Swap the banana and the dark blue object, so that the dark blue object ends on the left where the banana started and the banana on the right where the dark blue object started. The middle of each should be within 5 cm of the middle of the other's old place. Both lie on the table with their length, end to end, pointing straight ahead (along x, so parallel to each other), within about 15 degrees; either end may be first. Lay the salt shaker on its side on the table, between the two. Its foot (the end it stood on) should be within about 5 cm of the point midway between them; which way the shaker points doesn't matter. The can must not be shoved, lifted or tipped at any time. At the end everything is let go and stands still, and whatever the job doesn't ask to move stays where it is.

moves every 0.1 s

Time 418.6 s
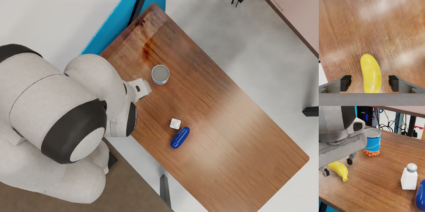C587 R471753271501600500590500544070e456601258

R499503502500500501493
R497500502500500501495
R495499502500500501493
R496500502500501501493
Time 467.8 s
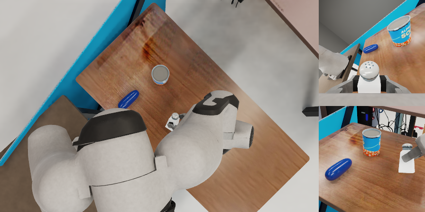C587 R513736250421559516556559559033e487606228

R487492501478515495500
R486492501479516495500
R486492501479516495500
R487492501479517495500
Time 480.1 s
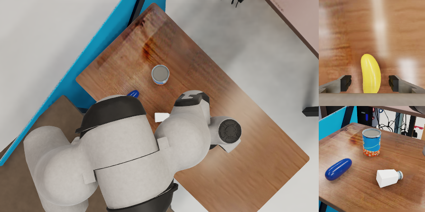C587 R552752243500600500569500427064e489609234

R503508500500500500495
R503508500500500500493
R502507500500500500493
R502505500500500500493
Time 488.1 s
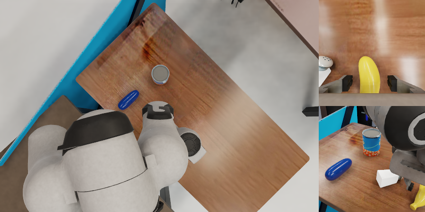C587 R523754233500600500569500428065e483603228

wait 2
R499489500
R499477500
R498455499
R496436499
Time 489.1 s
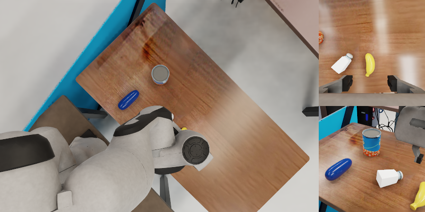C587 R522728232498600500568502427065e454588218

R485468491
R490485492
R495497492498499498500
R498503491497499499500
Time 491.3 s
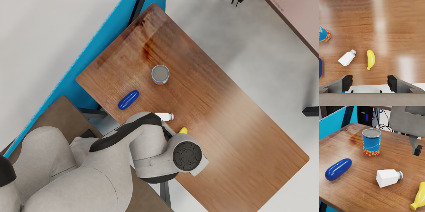C587 R519722230501600500569500428065e443586213

hold
hold
hold
hold
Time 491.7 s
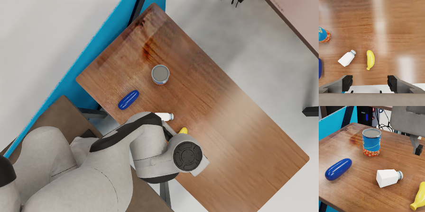C587 R519722230501600500569499428065e443586213

hold
hold
hold
hold
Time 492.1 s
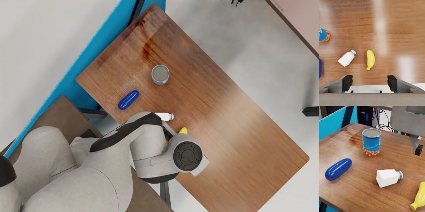C587 R519722230501600500569499428065e443586213

hold
hold
hold
hold
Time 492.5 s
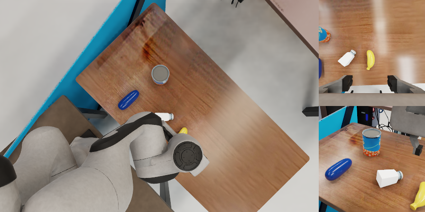C587 R519722230501600500569499428065e443586213

done
